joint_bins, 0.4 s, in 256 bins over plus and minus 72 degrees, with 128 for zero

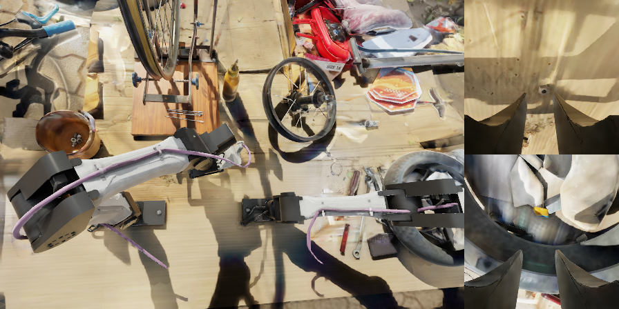R joints -90 138 141 -78 -5 -14, 7 -720 96, 8 -27 -96, -97 -26 -1, 35. L joints -58 86 52 -46 3 21, 136 25 17, 5 -16 -99, -98 -20 -1, 28. Camera -6 0 712, 26 -13 -96, -3 -99 12

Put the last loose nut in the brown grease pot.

128 128 128 128 128 128 100 127 129 127 129 128 128 81
